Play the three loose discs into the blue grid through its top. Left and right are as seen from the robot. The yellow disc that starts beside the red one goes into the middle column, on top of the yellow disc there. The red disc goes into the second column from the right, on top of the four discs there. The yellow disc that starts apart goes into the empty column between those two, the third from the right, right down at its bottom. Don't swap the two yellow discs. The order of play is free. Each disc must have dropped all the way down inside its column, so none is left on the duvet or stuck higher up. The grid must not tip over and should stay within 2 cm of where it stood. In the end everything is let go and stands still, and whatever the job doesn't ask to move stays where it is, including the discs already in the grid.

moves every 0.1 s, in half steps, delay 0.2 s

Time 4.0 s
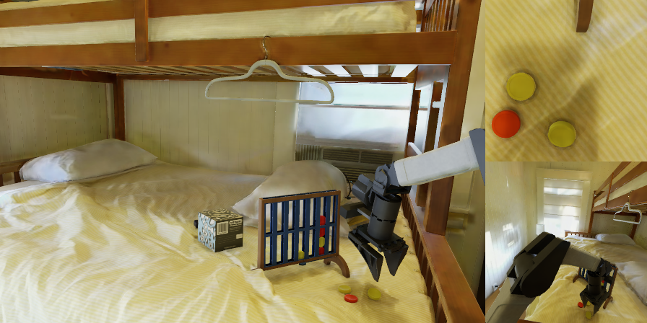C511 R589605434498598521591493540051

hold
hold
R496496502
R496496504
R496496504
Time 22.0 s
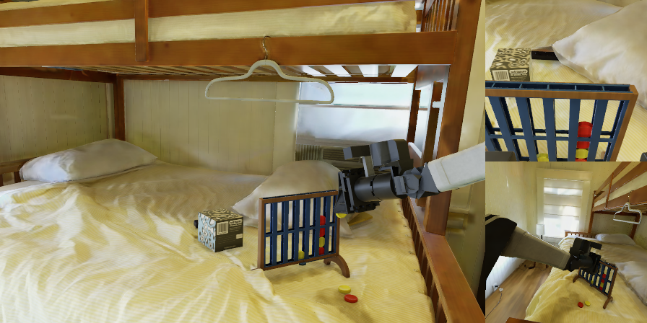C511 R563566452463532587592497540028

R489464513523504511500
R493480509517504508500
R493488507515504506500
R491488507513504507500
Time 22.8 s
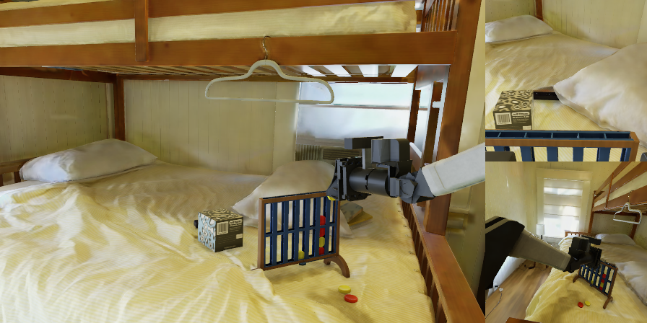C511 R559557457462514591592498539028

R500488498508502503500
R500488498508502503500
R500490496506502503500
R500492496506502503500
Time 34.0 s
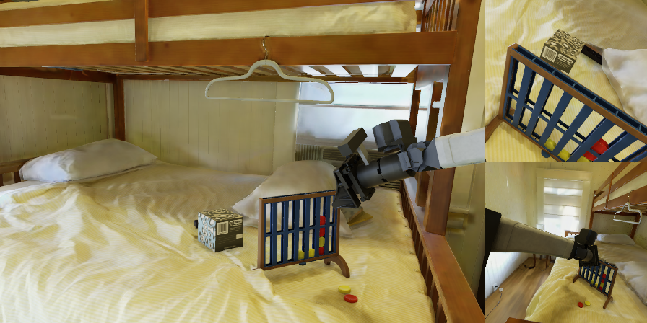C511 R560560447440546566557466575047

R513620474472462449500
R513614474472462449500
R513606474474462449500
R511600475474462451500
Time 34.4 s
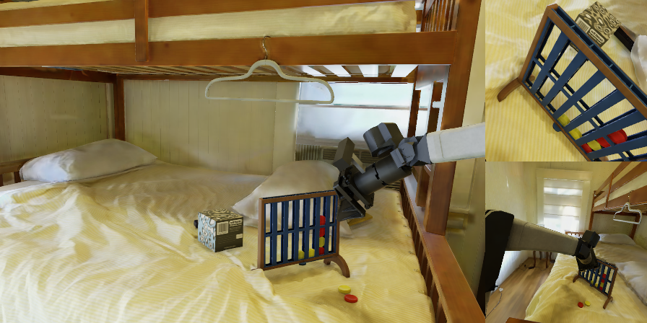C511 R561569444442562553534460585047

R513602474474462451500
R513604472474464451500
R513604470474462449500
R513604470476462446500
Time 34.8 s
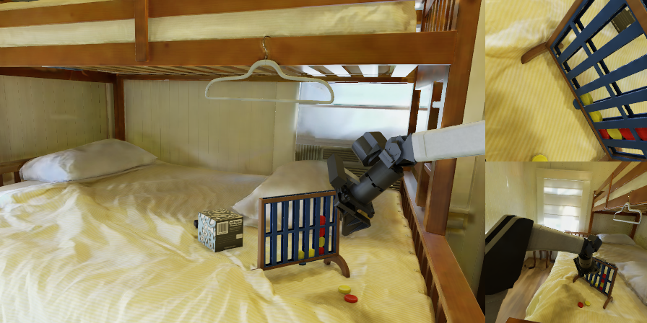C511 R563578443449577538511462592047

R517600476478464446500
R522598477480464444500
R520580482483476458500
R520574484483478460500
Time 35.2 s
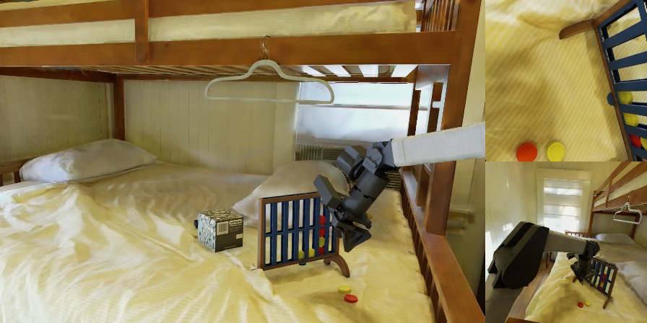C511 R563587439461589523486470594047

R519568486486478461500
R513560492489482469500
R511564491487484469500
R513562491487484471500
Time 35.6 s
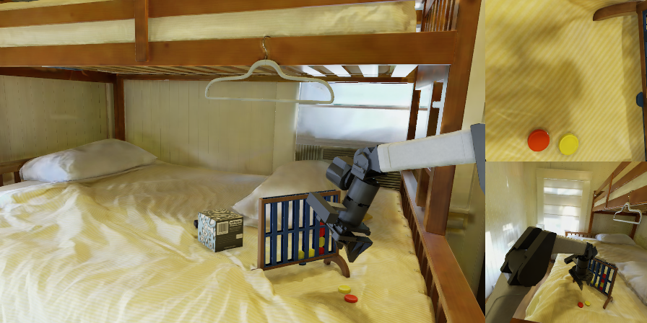C511 R565593438473595515471477593047

R509558495489488473500
R511558493489488475500
R509556493489488475500
R507552493491490477500
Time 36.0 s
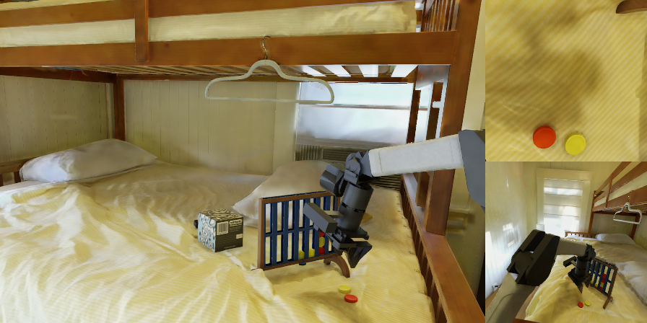C511 R566597437480597510463483591047

R508552495492490479500
R507550493492490479500
R508548495492492481500
R506548497492494483500
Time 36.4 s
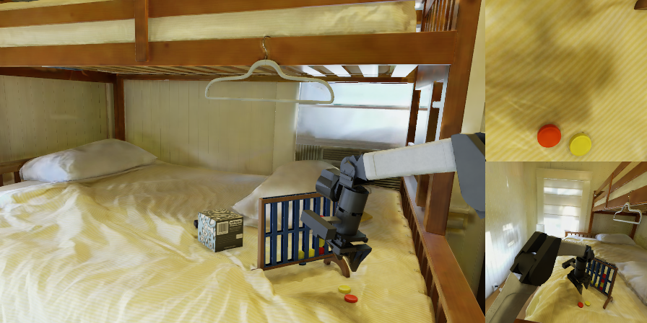C511 R566599436486599508458487590047

R506544497492496485500
R504542498492498487500
R504540496493498489500
R504540496493498489500
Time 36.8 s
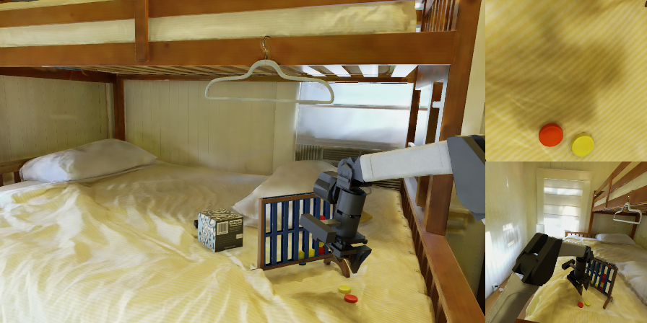C511 R566600436488599507455489589047

R504542496493498489500
R504536496493498491500
R504524496495498492500
R502506500
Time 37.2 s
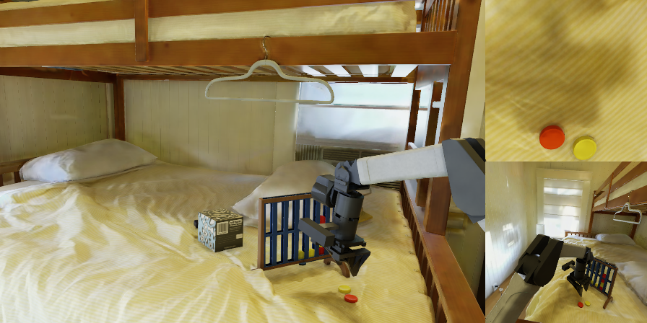C511 R566603436491600505454492589047

R500496504
R498496504
hold
hold
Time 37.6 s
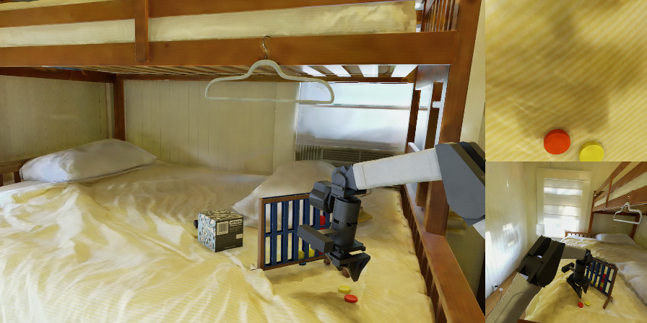C511 R567605436494600503454495588047

R498506500
R498512500498500500500
R498514500
R498520500
R498522500496500498500
R498522500
R498524500
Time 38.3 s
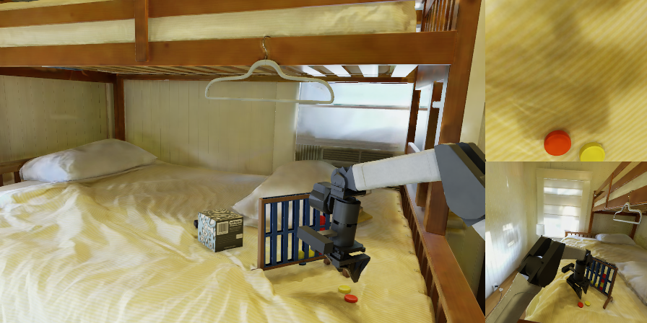C511 R567606436495600502453495588047

R498522498496500498500
R498520498
R498524498496500498500
R500524496
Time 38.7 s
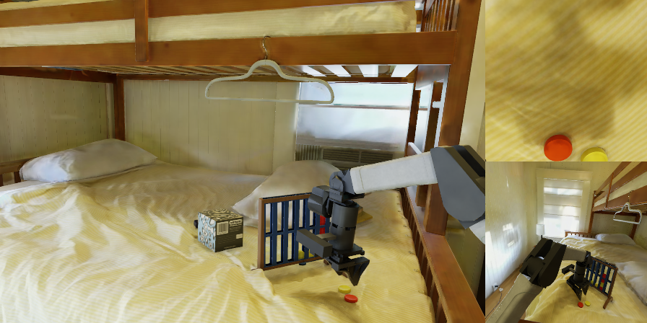C511 R567609436495600501453497588047

R500522496496500498500
R500522496
R500526496494500499500
R500526496
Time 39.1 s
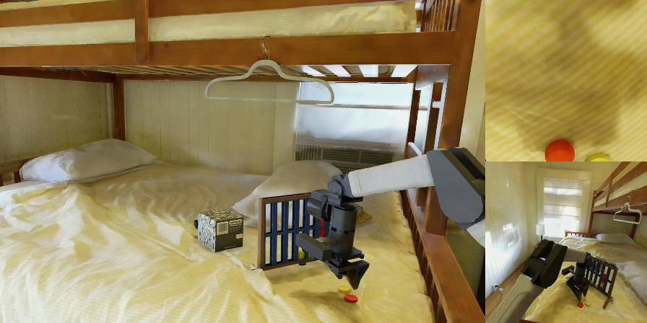C511 R567611435497600499453499588047

R500526496
R501524494494500499500
R501522494
R501526494494500499500
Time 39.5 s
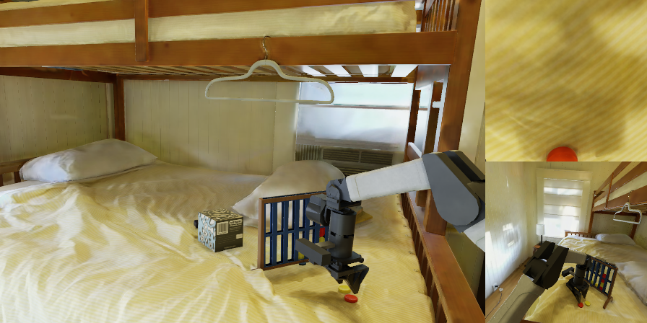C511 R568613435498600498453501588047

R501526494494500499500
R501524494
R501522494496502498500
R501524494494502499500
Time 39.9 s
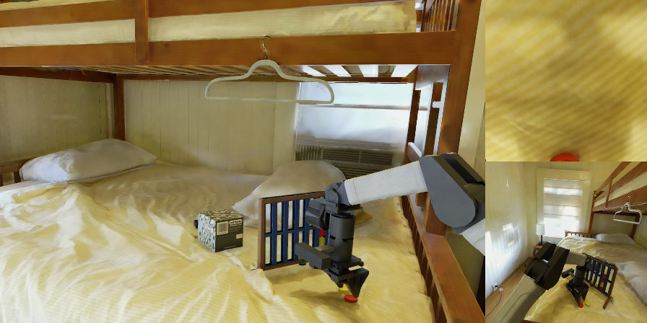C511 R568616434499600496453503588047

R501524494
R501524494
R501518494
R501514494496502500500
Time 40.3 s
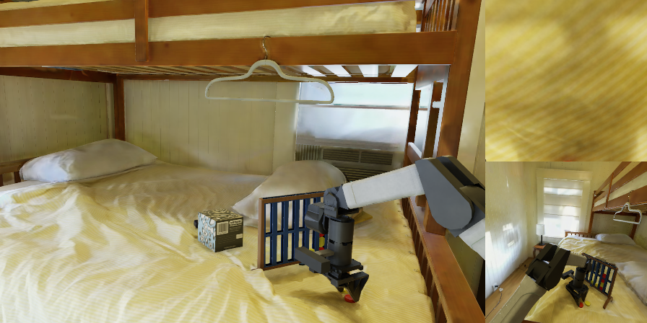C511 R568619434500600494453505588047

R501518494
R501520492496502498500
R503522492
R503522492494502499500
R503522492
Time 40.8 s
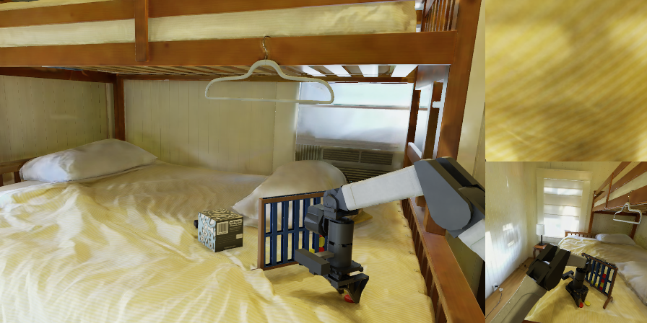C511 R569619433501600493453506588047

R503522492
R503524492494502499500
R500500500500500500500
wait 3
R500502500500500500475
R500502500500500500475
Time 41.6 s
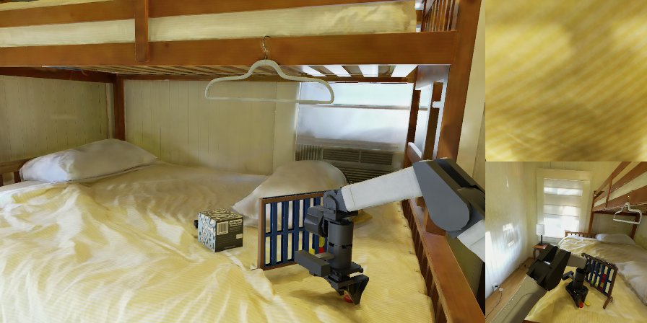C511 R569620433501600493453507588047

R500502500500500500489
R500502500500500500495
R500502500500500500495
R500502500500500500495
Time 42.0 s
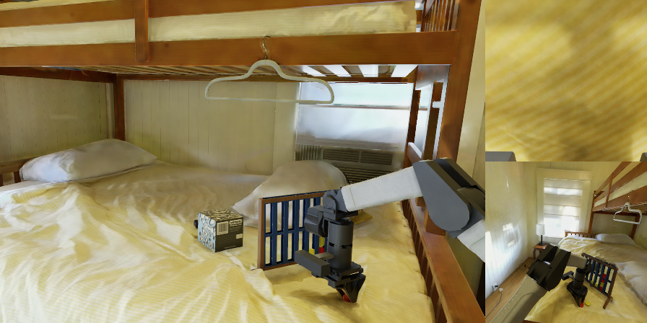C511 R569620433501600493453507588028

R500502500500500500505
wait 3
R500480502503506506500
R499460506505510511500
R499442508509522523500
R497424512514530537500
R492408517519538546500
R487398530524544554500
R480400534526544555500
R477408531524544556500
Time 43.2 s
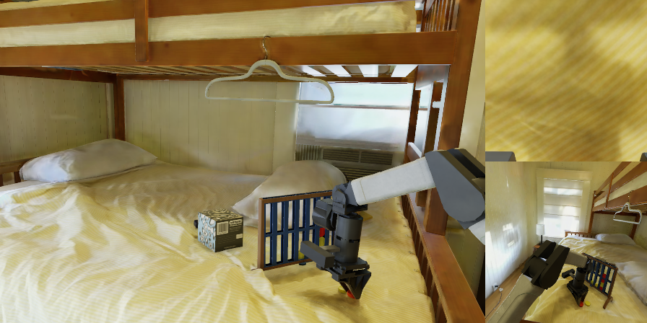C511 R570614432492600496462501593028

R477414527522542556500
R477414529522542556500
R479410530522542558500
R480404534524542558500
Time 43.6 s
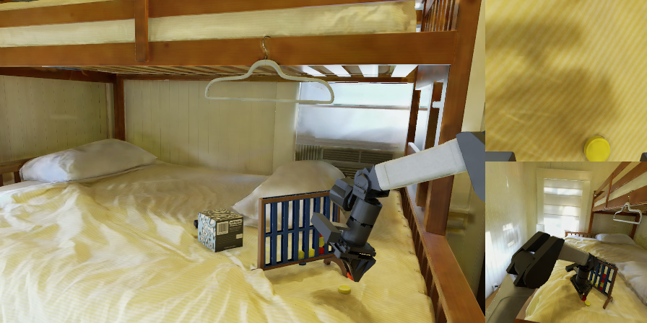C511 R570605435472596509482485597028

R480402534524542558500
R480400534524542558500
R480400534524540558500
R481400532522540558500
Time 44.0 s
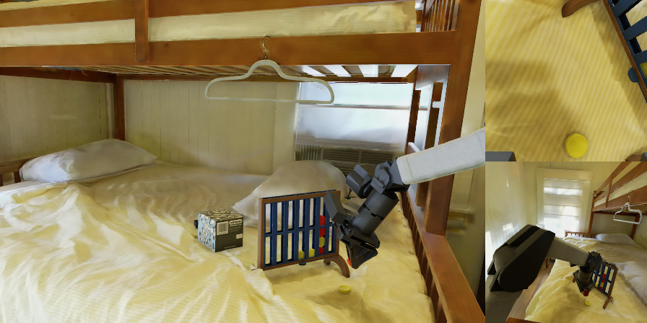C511 R569597438457587525506475597028

R486398534524540558500
R488396534524540558500
R488394534524538558500
R488392534524538558500
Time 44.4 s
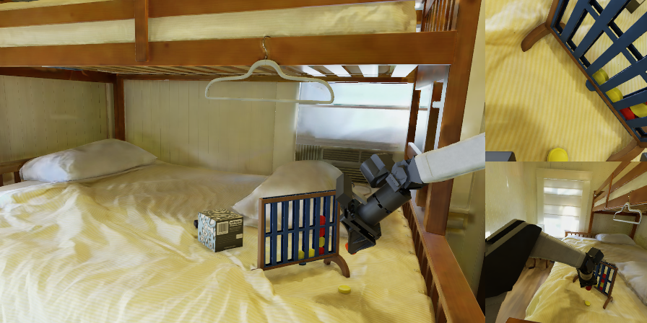C511 R568588442447574542530470591028

R490392533524538558500
R494392533526540557500
R500392534526542555500
R504390536526542555500
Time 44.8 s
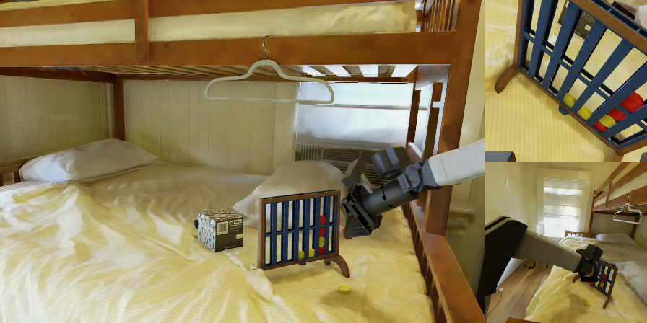C511 R566580445442558557552472581028

R504390538526542553500
R504390536528542553500
R504396534526540551500
R505402530525538547500
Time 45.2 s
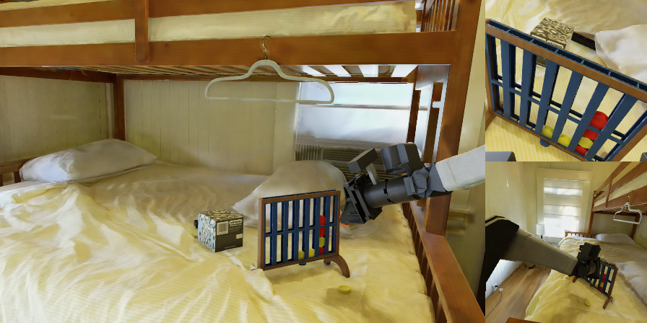C511 R566571450444540572571479567028

R501410526523532544500
R498420522521528540500
R500436518518524534500
R500450516513520531500
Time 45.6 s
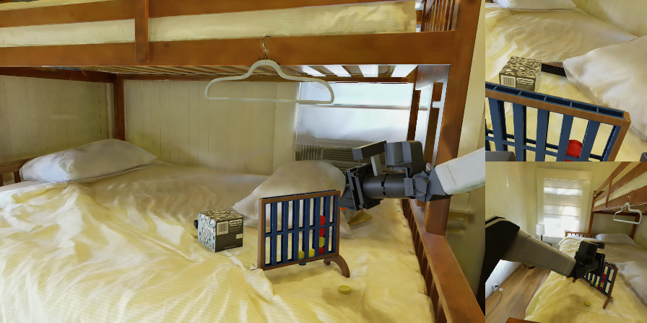C511 R566563456452524585585487552028

R499464510511514523500
R499476510508512519500
R499484510506510517500
R499490508504508516500
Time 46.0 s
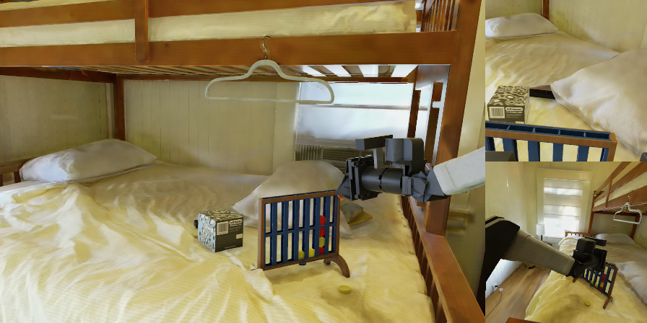C511 R566556459458513590590493543028

R499492506504506514500
R498490504503504512500
R496490502503504510500
R496492500503502510500
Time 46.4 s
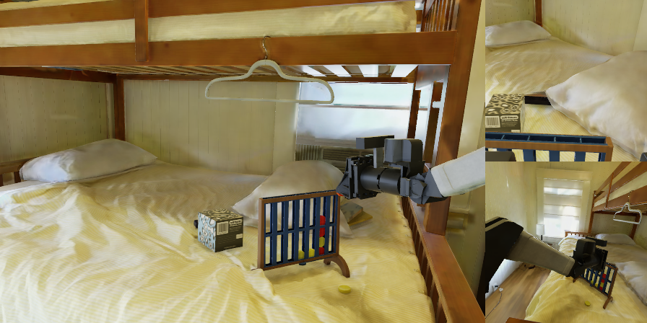C511 R566556460461511591592496540028

R496492498501502508500
R498492498501500508500
R498494498501500506500
R498496498
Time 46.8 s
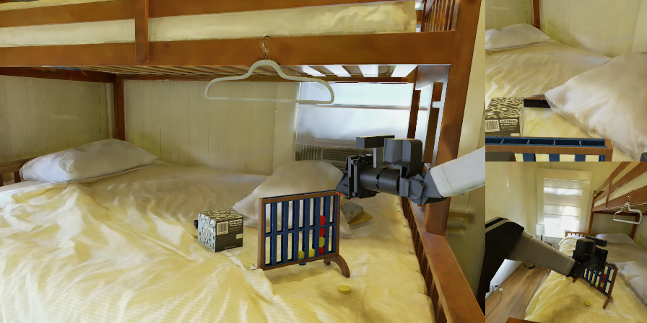C511 R566555460462509592592497539028

hold
hold
hold
R502504498
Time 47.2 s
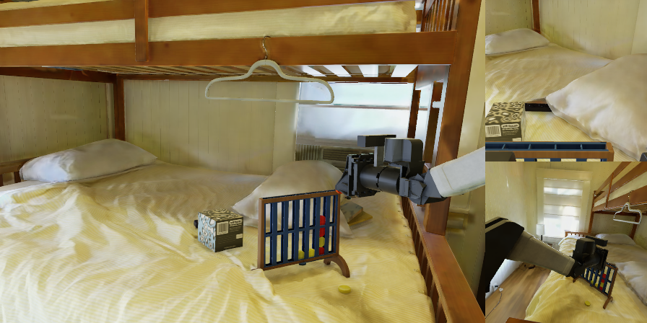C511 R566554460462508592592499538028

R502504498
hold
hold
hold
hold
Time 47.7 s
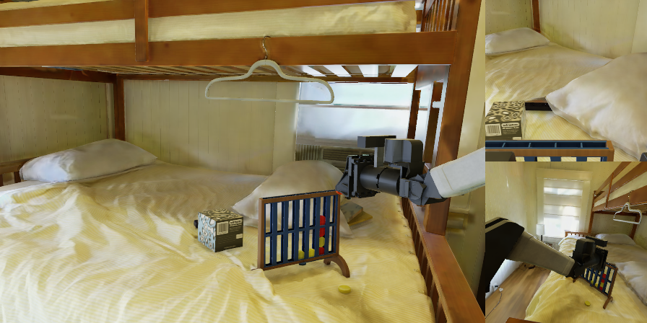C511 R566555460462508592592499538028

R494500515
R487500528
R477500547
R471494562
R469488564
R472490557
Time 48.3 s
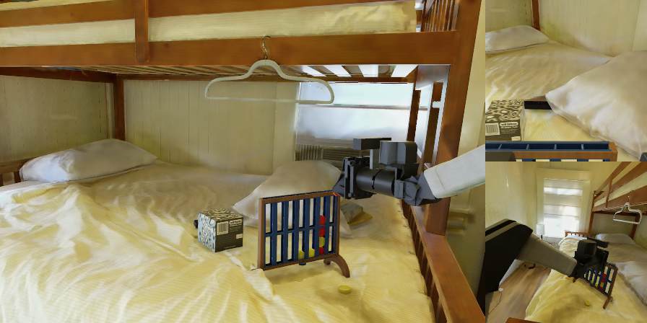C511 R564557464462509592592499538028

R482496538
R484506534
R485510532
R485510528
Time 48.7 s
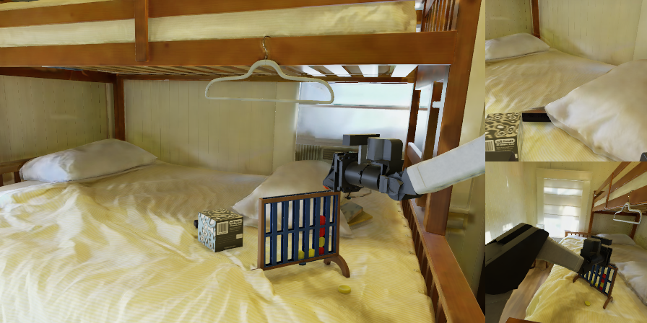C511 R560554472462505592592499538028

R488514521
R492518519
R492516517
R495516513
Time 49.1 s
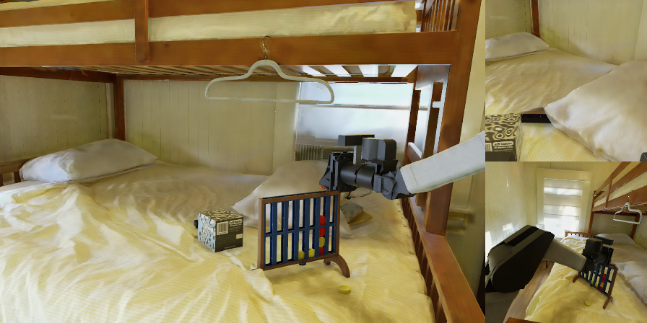C511 R559555475462506592592499538028

R497514508
R497512508
R497516506
R497520506
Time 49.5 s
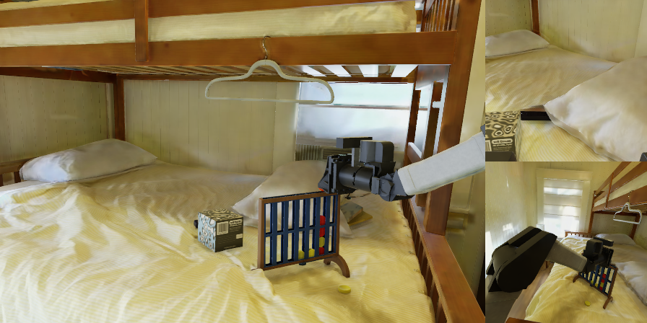C511 R558557476462507592592499538028

R497522506
R497524506
R499522506
R498522504
R498522504
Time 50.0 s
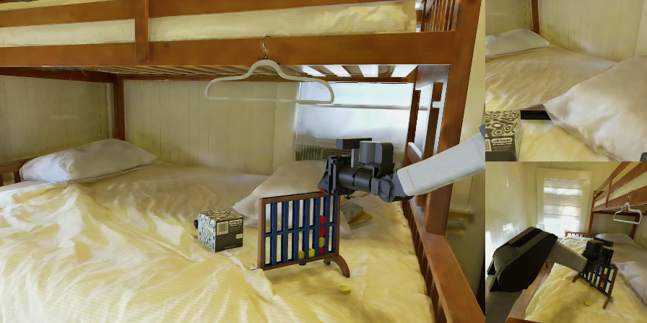C511 R558558476462507592592499538028

R498522504
R498522504
R498522504
R498522504
R498516502
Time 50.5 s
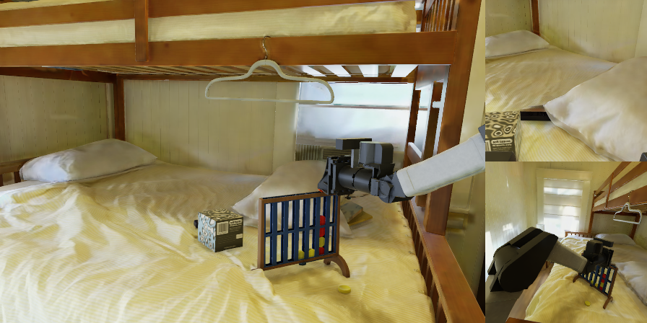C511 R558558476462506592592499538028

R500504500
hold
hold
R500498500502500500519
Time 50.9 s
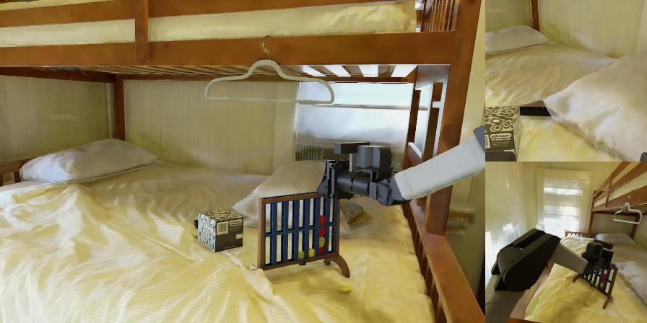C511 R558561477462508592592499538028

R500496500502500500519
R500498500502500500512
hold
hold
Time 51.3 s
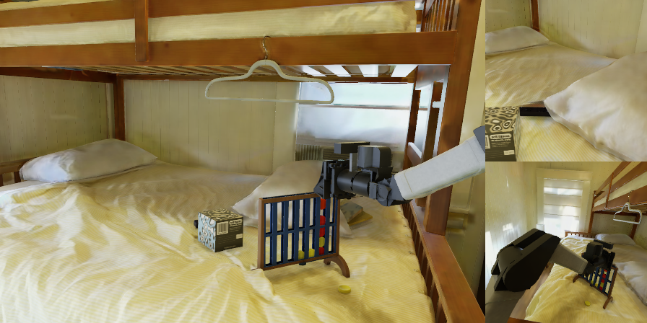C511 R558561477462508592592499538048

hold
hold
hold
hold
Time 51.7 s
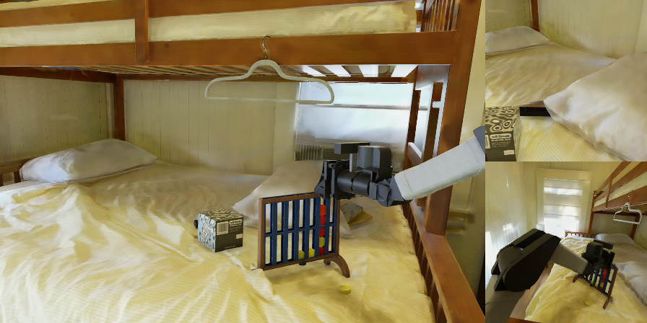C511 R558561477462508592592499538046

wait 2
R500484500
R500472500
R502456496
R505442489
R513432470
R521422451
R530420428
R535430414
